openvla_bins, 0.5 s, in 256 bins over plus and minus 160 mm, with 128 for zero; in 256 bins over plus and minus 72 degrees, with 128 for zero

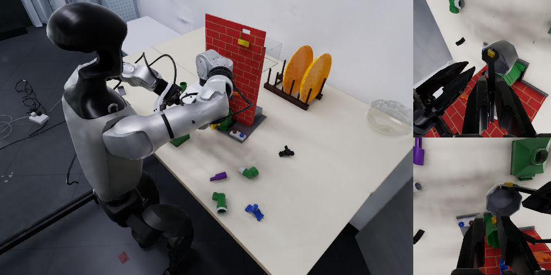R 2 -77 839, -3 72 69, -66 -54 53, 12. L -49 -87 855, 78 53 34, -46 11 88, 6. Camera 683, 0 -70 -72

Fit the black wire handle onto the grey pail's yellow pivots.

128 129 128 128 128 128 36 128 128 128 128 128 128 0
